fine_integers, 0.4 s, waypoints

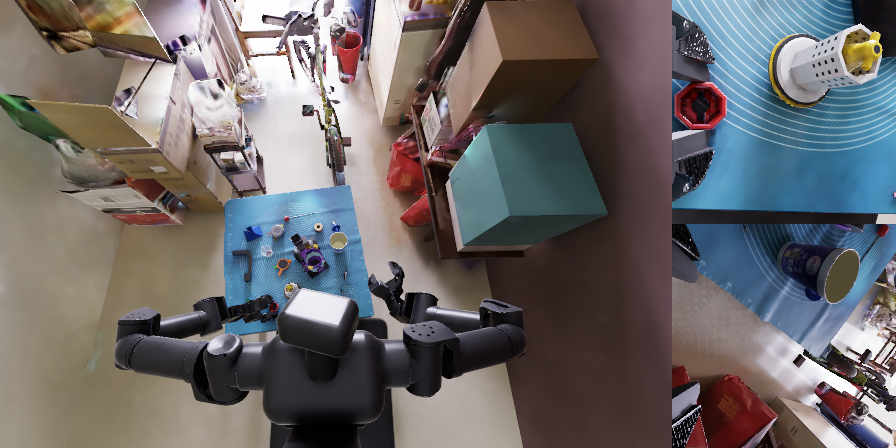R 325 -221 134, 82 17 -54, 47 -75 47, 82. L 175 258 17, 17 -49 -85, -94 -33 0, 41. Camera 74 -34 1341, 35 0 -94, -2 -100 -1
32491,-22072,13382,24076,10109,13942,8230,17463,25800,1673,22511,-15904,6298,4050

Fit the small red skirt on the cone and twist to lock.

31510,-21053,9382,24711,12050,14828,8240,17463,25800,3673,22617,-15991,6261,0
